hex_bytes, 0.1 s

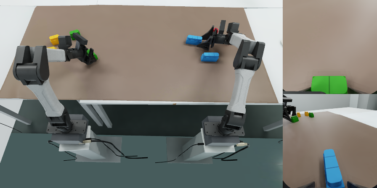R 382 839 785, -93 18 32, 34 4 94, 66. L -315 843 663, 54 58 61, 76 -3 -65, 73. Camera 860, 0 90 44, 100 0 0

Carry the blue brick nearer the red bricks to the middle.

7F77FF80080080080019980080080080080080003F
